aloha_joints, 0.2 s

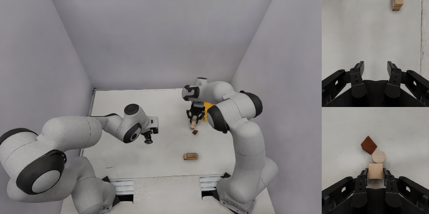R joints -17 35 -20 -112 25 114 141, 464 -221 31, -49 9 -87, 17 98 0, 28. L joints -4 -19 22 -161 -5 152 9, 288 89 172, 1 -22 -97, -100 -1 0, 50. Camera -151 49 1168, 55 -2 -84, -3 -100 1
[-0.071, -0.328, 0.386, -2.817, -0.094, 2.661, 0.154, 0.59, -0.298, 0.603, -0.357, -1.962, 0.428, 1.989, 2.466, 0.33]

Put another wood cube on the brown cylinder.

[-0.071, -0.328, 0.386, -2.817, -0.094, 2.661, 0.154, 0.59, -0.295, 0.585, -0.363, -1.961, 0.417, 1.964, 2.476, 0.00]
